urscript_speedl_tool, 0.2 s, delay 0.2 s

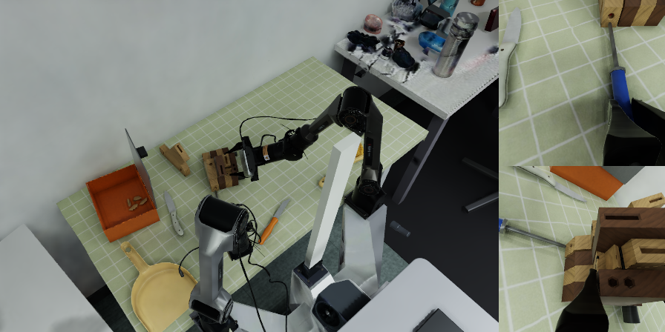R -58 1055 819, -84 52 14, -23 -57 79, 64. L -74 1130 634, -20 70 68, 96 0 29, 17. Camera 1147, 0 79 61, 100 0 0

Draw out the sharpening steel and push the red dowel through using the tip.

speedl(in_tool([0.000, 0.000, 0.000, 0.00, 0.00, 0.00]), a=5) # right
rq_move(122) # right
speedl(in_tool([0.003, 0.001, 0.000, 0.00, 0.01, -0.02]), a=5) # left
rq_move(252) # left
